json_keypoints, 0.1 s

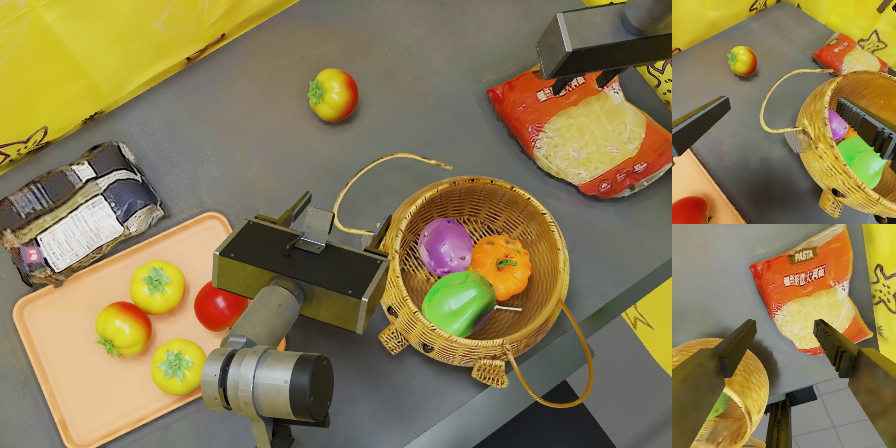R 460 -332 182, 6 2 -100, -40 -91 -4, 49. L 488 -6 194, 35 -65 -68, -80 -58 15, 91. Camera 287 146 1116, 21 -14 -97, -57 -82 0
{"right": {"points": [452.4, -333.9, 301.8, 474.1, -300.4, 183.4, 446.2, -363.8, 180.7]}, "left": {"points": [446.2, 71.7, 274.9, 443.3, -38.7, 202.1, 532.0, 26.0, 185.2]}}

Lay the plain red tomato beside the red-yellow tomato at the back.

{"right": {"points": [452.4, -333.9, 301.7, 474.2, -300.2, 183.4, 446.1, -364.0, 180.6]}, "left": {"points": [431.1, 179.6, 207.9, 458.5, 75.8, 130.3, 523.9, 165.4, 114.5]}}
